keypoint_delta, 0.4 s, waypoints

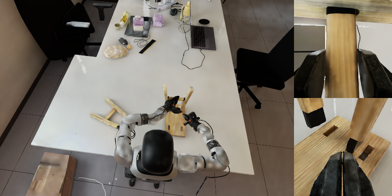R 266 967 457, -50 40 77, 84 0 55, 0. L 217 886 532, 71 14 69, -4 99 -16, 26. Camera 1057, 2 86 52, 100 -3 0

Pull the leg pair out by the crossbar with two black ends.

R506454518476476490474476494 L469495487502473503500524495
